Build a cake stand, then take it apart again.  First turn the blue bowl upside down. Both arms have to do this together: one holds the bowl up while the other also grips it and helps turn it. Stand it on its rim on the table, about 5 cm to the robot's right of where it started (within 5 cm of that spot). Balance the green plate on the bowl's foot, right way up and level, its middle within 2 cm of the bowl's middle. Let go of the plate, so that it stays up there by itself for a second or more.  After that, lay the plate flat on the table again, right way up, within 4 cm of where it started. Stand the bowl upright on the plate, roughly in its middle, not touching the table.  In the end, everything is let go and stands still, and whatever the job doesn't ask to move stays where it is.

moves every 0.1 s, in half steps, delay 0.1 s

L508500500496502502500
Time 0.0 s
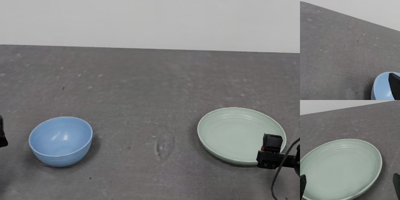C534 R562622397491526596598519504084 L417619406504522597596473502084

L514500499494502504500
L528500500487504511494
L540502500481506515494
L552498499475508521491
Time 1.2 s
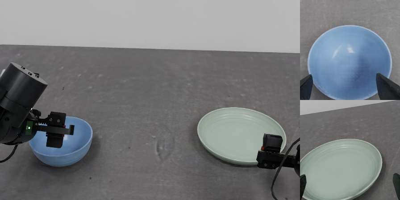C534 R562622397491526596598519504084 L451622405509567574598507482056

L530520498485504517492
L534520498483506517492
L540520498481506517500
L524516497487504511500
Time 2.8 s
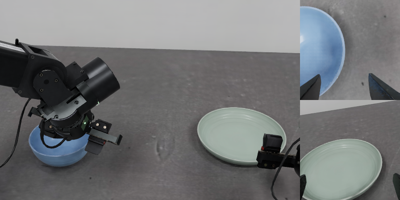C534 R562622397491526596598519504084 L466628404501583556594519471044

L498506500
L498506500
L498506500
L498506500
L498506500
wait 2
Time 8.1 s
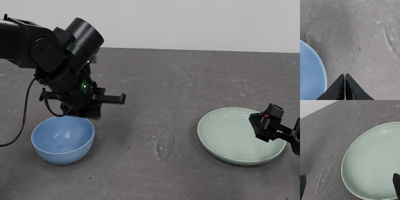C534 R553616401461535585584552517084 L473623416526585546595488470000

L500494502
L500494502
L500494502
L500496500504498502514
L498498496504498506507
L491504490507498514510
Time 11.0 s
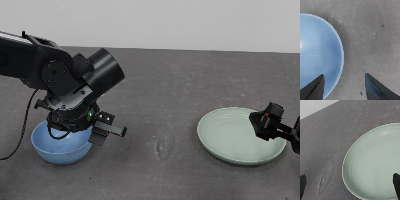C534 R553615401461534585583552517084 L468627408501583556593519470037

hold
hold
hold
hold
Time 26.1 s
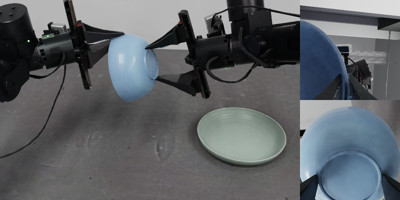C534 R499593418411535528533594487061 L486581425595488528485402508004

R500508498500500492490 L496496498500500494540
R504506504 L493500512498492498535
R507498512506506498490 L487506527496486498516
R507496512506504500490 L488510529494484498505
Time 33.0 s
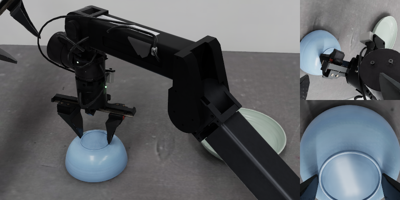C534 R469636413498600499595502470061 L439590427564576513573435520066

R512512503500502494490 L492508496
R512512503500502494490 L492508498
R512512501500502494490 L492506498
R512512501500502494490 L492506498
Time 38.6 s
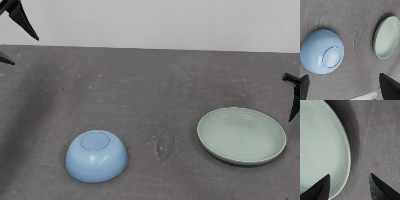C534 R578632422467594511589535470038 L438591427562577512574437521066

R502502494
R500502494
R498502494
R498500494
R500500494
R498500492
R498502492
R498502492
R498502492
R498502494
R498502492
R500502494
R500502494
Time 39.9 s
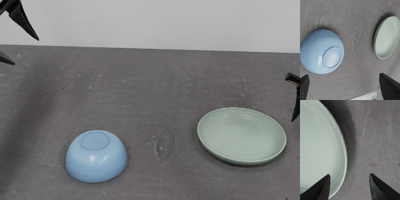C534 R579632421466594510589535470038 L438591427562577512574437521066

R500502494
R500502494
R498502494
R498502494
R500502496
R500502496
R500502496
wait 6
R496506500
R492514500
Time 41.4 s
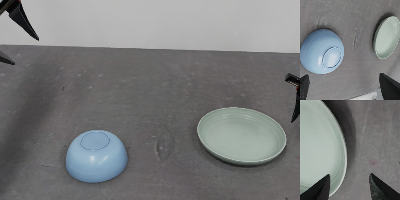C534 R579633421466594510589535470038 L438591427562577512574437521066

R486530505
R480540507
R486528507
R490524509502502500489
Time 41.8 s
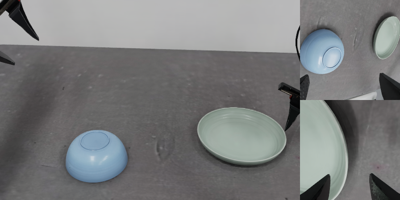C534 R576638421466593508589535471038 L438591427562577512574437521066

R490524509502502500489
R488526507502502500495
R490518507
R494516506502502498493
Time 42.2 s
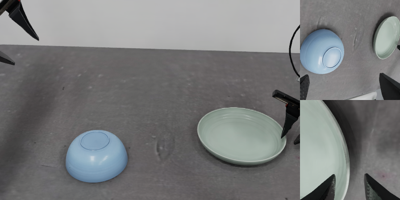C534 R574643421466593509589536471028 L438591427562577512574437521066

R496514506500502500493
R496516504
R496514504
R496510504
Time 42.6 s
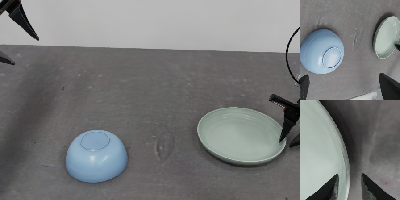C534 R573646422465593509589536470022 L438591427562577512574437521066

R496508504
R496508504
R498506504502500498478
R500502502502500498478
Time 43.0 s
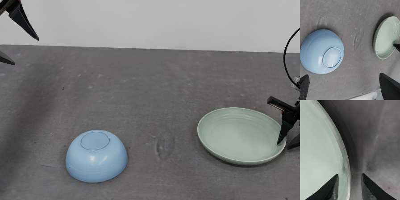C534 R572647422465593509589536471015 L438591427562577512574437521066

R500500502500502498492
hold
hold
hold
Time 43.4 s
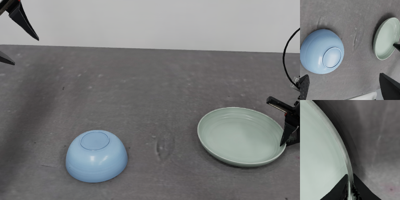C534 R572647422465593510588536470003 L438591427562577512574437521066

hold
hold
hold
hold
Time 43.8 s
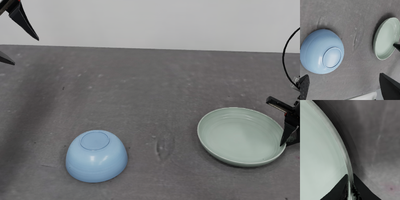C534 R572647422465593510588536470003 L438591427562577512574437521066

R502492500
R502484500
R498458500
R490432501
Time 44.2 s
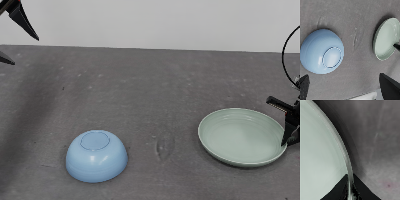C534 R572646422467594508589533469003 L438591427562577512574437521066

R470414498
R456412492
R439434487
R431456484
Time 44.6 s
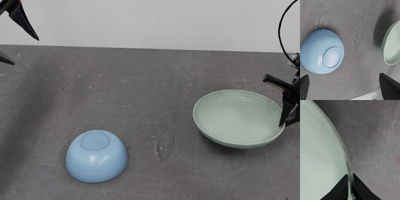C534 R567631421468594509590533471003 L438591427562577512574437521066

R441472487
R439484487
R433492486
R423494486
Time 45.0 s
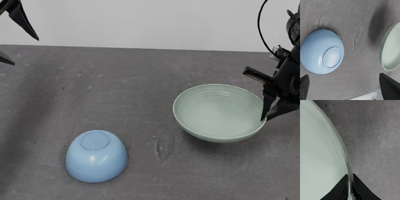C534 R553627418468594508590533471003 L438591427562577512574437521066

R423494488502502506498
R423494490504504504498
R423494490
R452494497
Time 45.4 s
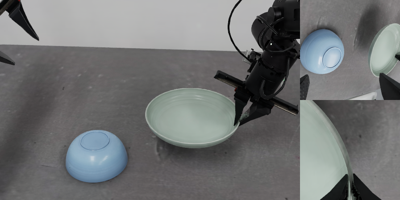C534 R539627414468594508590533471003 L438591427562577512574437521066

R454496497
R441496491
R421494488
R450492495
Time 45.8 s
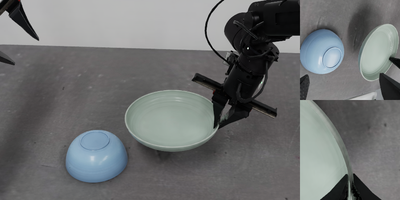C534 R528627412468594509590533471003 L438591427562577512574437521066

R452494497
R440494493
R421494490
R450492499
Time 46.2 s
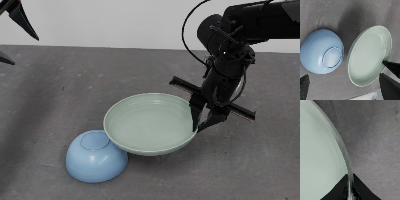C534 R517627409469595508590532471003 L438591427562577512574437521066

R452492501
R438492495
R417492491
R448492497
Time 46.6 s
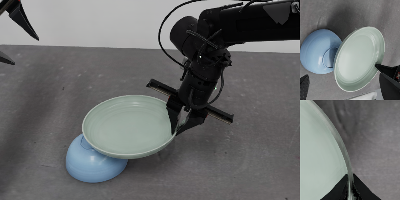C534 R508628407469595509590532471003 L438591427562577512574437521066

R454494501
R450496501
R442496495
R458494498
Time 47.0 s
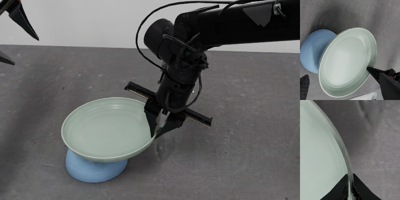C534 R497628405469595509590532471003 L438591427562577512574437521066

R468500504
R474504505
R474504503
R478502503
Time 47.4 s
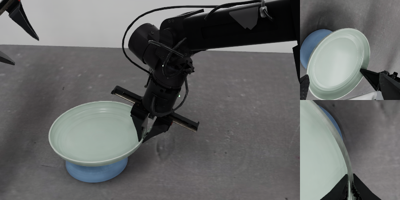C534 R493630404469595509590532470003 L438591427562577512574437521066

R484502505
R490506509
R494510506
R496508504
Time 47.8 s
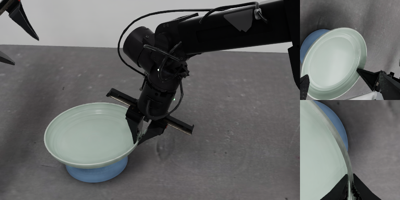C534 R491631404469594509590533470003 L438591427562577512574437521066

R496506506
R496506504
R498504504
R500504504
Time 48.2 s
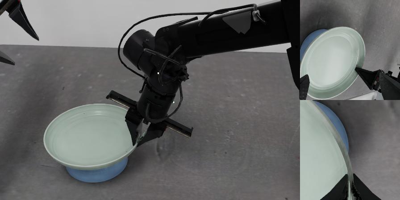C534 R491632405468594510589534471003 L438591427562577512574437521066

R500504502
R500504502
hold
hold
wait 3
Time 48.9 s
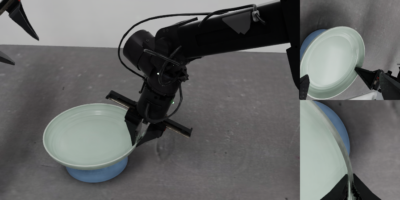C534 R491632405467594510589535471003 L438591427562577512574437521066

hold
R502502502500500500523
R502502502500500500523
R500498500500500500516
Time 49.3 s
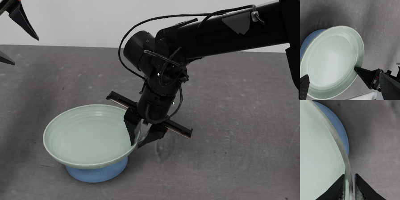C534 R491633405468594510589534470022 L438591427562577512574437521066

R498494500
R498494500
R498494500
R498494500
R498492500
R498490500
R504478498
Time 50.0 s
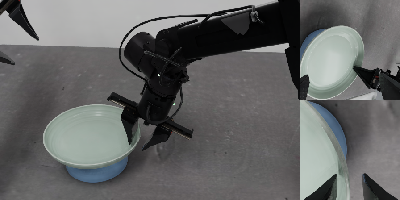C534 R491633405468594510589533470024 L438591427562577512574437521066

R508466498
R512452497500500502507
R514446495500498502507
R512456493500498502506
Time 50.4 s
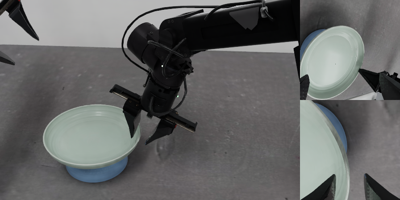C534 R494626405468594510589534469030 L438591427562577512574437521066

R508468494
R504482496
R500488498
R496492498
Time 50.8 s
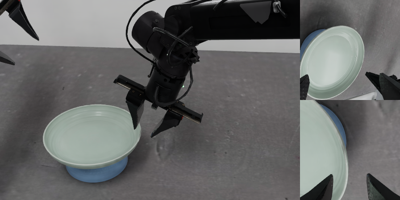C534 R495623404468594510589533469032 L438591427562577512574437521066

R496492498
R496492498
R496492498
R496492498
R496492498
R496494500
R498496500
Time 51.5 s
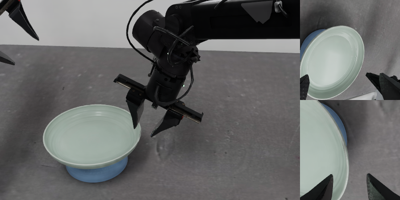C534 R495623404467594510589534469032 L438591427562577512574437521066

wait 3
R494506500
R492512498
R486524501500500500493
R486532501500500500493
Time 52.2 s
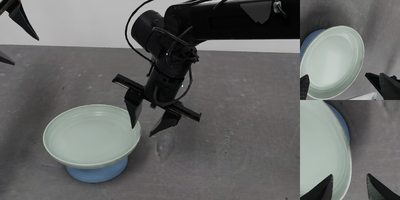C534 R493624404467594510589535471030 L438591427562577512574437521066

R488532501
R492520502
R494516504500502500494
R496518502500502498494
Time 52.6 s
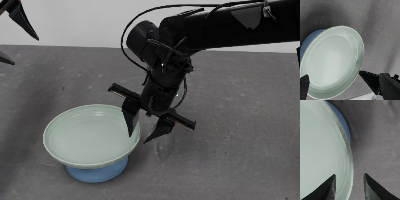C534 R492628404466594510589535472024 L438591427562577512574437521066

R496520500
R496520502
R496516504
R498514502
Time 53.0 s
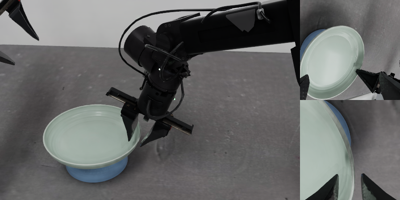C534 R491631404466594510589535471021 L438591427562577512574437521066

R498514502
R500510502500502500478
R502508502500502500478
R502506500500502498492
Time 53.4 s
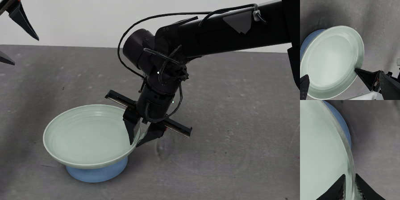C534 R490632404466594510589535471003 L438591427562577512574437521066

hold
hold
hold
R500504500
hold
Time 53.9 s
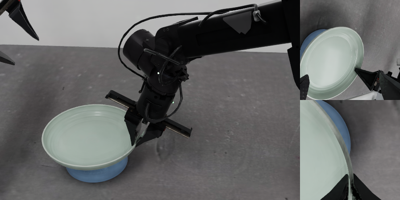C534 R490632404466594510589535471003 L438591427562577512574437521066

R502504502
R502504502
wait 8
R504494502 L502502498500500502500
R506488500 L504504498
R522480503 L510508495498500506500
R536472506 L514512495499500510500
